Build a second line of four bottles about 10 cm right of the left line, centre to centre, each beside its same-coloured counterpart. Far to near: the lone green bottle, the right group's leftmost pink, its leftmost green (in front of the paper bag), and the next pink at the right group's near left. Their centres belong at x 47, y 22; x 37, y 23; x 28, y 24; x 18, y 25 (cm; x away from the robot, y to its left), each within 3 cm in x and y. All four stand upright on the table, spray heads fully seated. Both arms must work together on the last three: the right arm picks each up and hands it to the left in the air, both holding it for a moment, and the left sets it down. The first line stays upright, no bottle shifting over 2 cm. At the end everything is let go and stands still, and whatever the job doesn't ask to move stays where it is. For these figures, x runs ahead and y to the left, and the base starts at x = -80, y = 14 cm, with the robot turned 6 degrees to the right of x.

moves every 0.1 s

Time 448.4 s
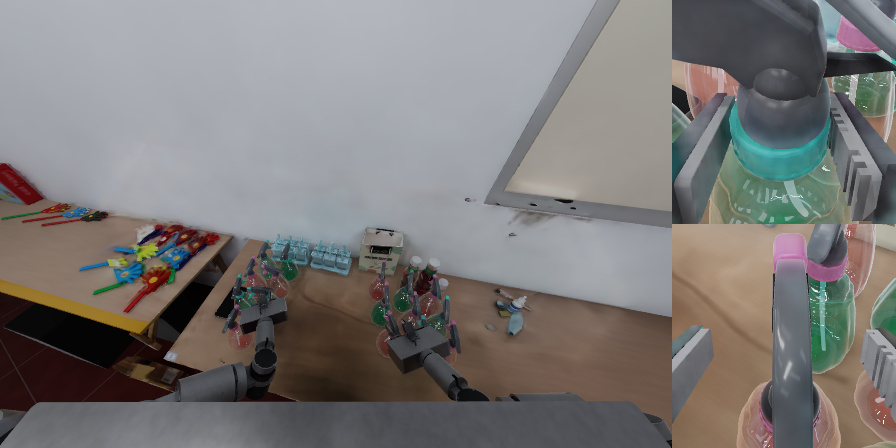C541 R544680328475558578595500531052e625629259 L426690363470537588595499533032e402637261 E500541

R500502502 L499502501
R499502501500499500500 L500502500
R499501501 L500502500
R500501502 L499501501
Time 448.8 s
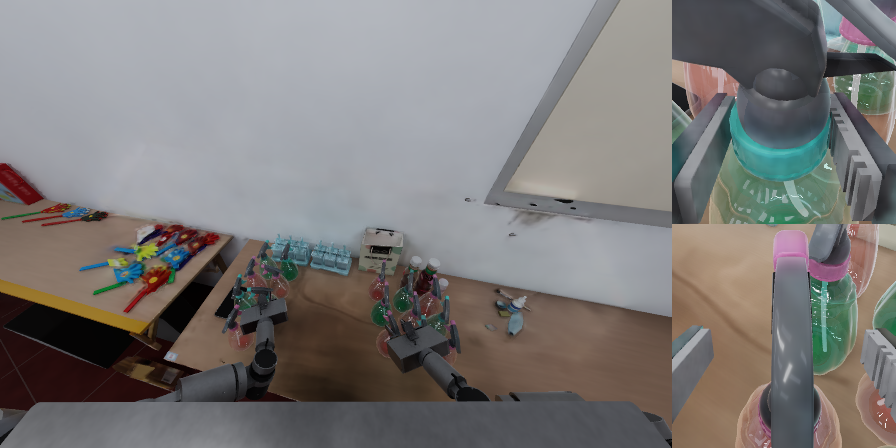C541 R544680329474558577595500532052e626629259 L426691363470537588595499533032e403637262 E500541

R500502502 L499501501
R500502501 L499502501
R499501501 L499502501
R499501501500499500500 L500502501
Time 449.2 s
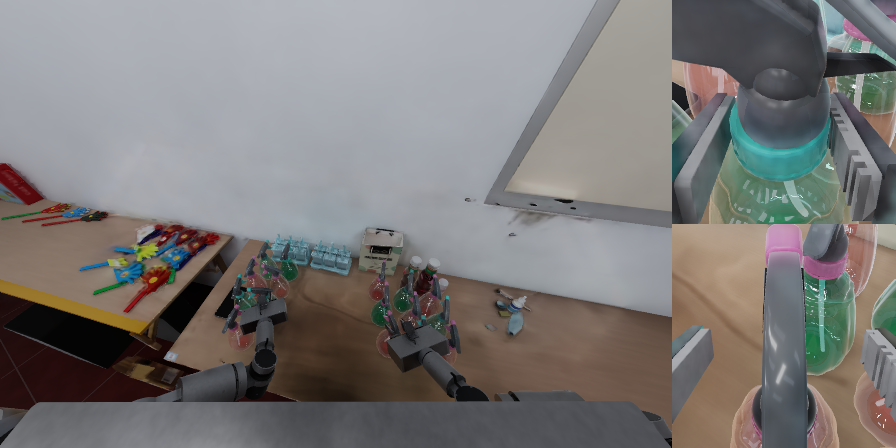C541 R544681330474558577595500532052e626629260 L425692364470537588595499533032e403636262 E500541

R500501501 L500502501
R500501501 L499501501
R499502501 L500502500
R499502501 L500502500
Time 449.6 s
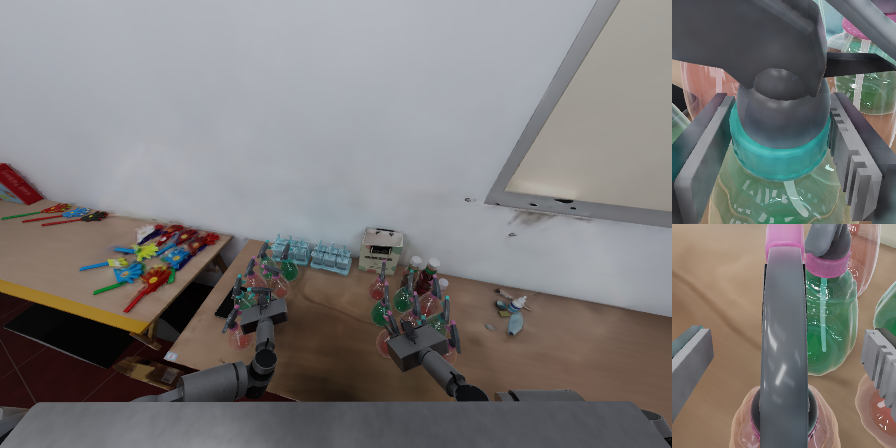C541 R544682330474558577595500532052e626629260 L425693364470536588595499532032e403636263 E500541

hold
hold
hold
hold
R500500501500499500460 L500500500500500500515
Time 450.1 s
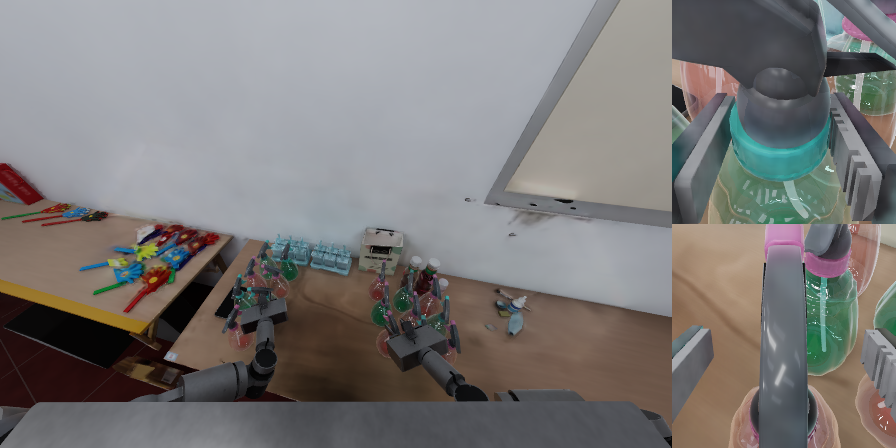C541 R544682330473558577595500533042e626629260 L425693364470536588595500532034e403636263 E500541

R500500500500499500460 L499500500500500500515
R500500500500500500468 L500501500499500500509
R500500500500500500484
R500499500500500500489
